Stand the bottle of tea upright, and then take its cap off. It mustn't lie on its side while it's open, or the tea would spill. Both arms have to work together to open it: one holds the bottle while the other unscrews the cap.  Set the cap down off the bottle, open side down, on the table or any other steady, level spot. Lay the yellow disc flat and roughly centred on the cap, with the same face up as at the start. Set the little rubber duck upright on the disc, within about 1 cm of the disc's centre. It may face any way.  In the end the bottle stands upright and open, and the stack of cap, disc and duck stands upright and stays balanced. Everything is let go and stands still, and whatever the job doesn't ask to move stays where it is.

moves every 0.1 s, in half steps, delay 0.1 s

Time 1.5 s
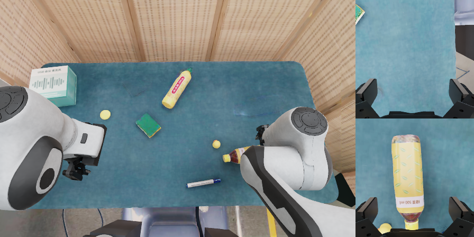C569 R577680287511599501511500401085e556549191 L436645276498600496489496401085e427556162

R518530513501492496500
R515526510501492496500
R513526509501494496500
R512524508501494499500
R512524508
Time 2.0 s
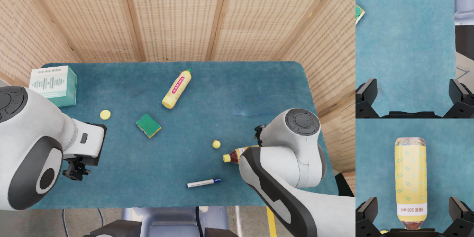C569 R578684288513599501514500401085e557549196 L436645276498600496489496401085e427556162

R513524506501496499500
R512518505
R512512505
R512508505
R512504505
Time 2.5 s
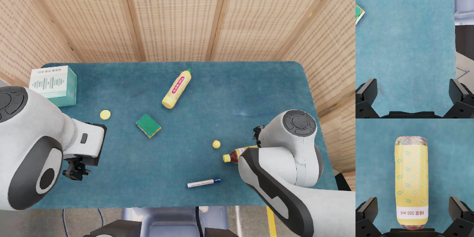C569 R578686288512599501515500401085e557550199 L436645276498600496489496401085e427556162

R512504505
R510504504
R509504502
R506504502
hold
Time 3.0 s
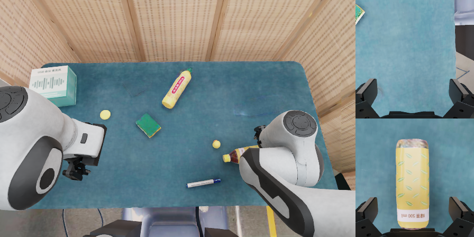C569 R579687289513599502515500401085e557550199 L436645276498600496489496401085e427556162

hold
hold
hold
hold
R503526500 L500500500506500500500
R504554501 L500500500510500498500
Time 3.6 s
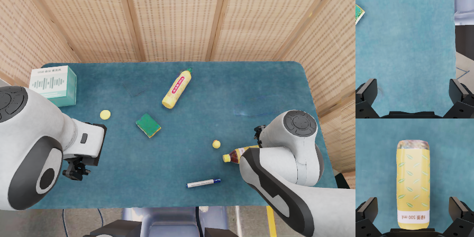C569 R580687289513599503516500401085e558550202 L436645277498600496489496401085e427556162

R506582500 L500500500508500499500
R505602497 L498504496507500498500
R503602497 L500506494
R500600497 L500508494
R499596501 L500510494
